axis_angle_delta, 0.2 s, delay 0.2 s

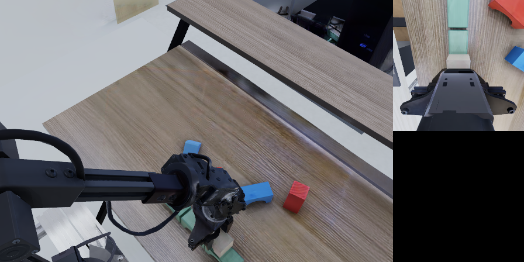R 199 -56 54, -1 0 -100, 100 -3 -1, 30. Camera 38 -180 589, 43 43 -79, 71 -70 0

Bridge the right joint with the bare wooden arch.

position: -0.1 0.1 -0.3; rotation: 0.20 -0.34 -0.92 0.7; gripper: 0.0
